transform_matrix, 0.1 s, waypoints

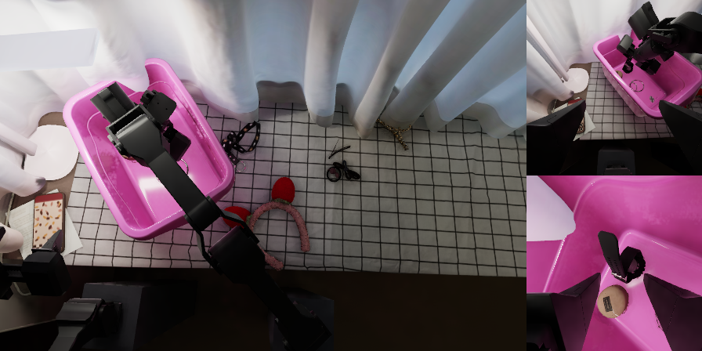R 445 159 108, 50 20 -84, -38 -82 -42, 50. L 153 231 339, 73 1 -68, 1 -100 0, 86. Camera 121 -125 859, 28 1 -96, 6 -100 0
right matrix: 0.777 -0.380 0.502 0.445 -0.533 -0.821 0.203 0.159 0.335 -0.425 -0.841 0.108; gripper: 0.050
left matrix: 0.678 0.013 0.735 0.153 0.012 -1.000 0.007 0.231 0.735 0.004 -0.678 0.339; gripper: 0.086

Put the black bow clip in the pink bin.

right matrix: 0.796 -0.422 0.435 0.415 -0.544 -0.813 0.208 0.136 0.266 -0.402 -0.876 0.143; gripper: 0.049
